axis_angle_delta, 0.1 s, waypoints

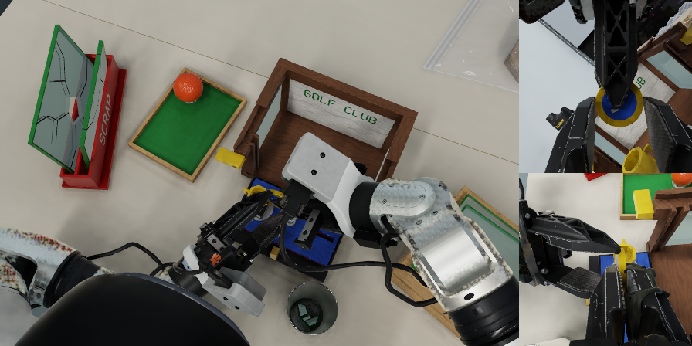R 271 25 134, -6 75 -66, 100 1 -8, 5. L 258 32 126, 89 -39 24, -8 -65 -76, 35. Camera 99 -34 681, 32 17 -93, 46 -89 0

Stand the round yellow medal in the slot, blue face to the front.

right position: -0.1 -0.1 0.1; rotation: -0.71 -0.16 -0.68 0.6; gripper: 0.0
left position: 0.0 0.0 0.0; rotation: -0.45 0.89 0.06 0.2; gripper: 2.8
